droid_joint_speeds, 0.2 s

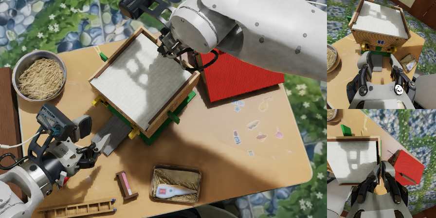R joints -4 -61 -7 -87 -2 19 65, 498 -51 173, 26 22 -94, 64 -76 0, 0. L joints 35 -25 21 -114 22 5 21, 348 115 125, 55 -75 -37, -73 -65 22, 47. Camera 164 8 949, 25 -4 -97, -14 -99 0

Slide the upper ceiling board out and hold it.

[-0.10, -0.02, -0.05, 0.05, -0.05, -0.02, -0.11, 1.00, 0.22, -0.02, -0.11, 0.23, -0.98, -0.92, 0.33, 0.67]
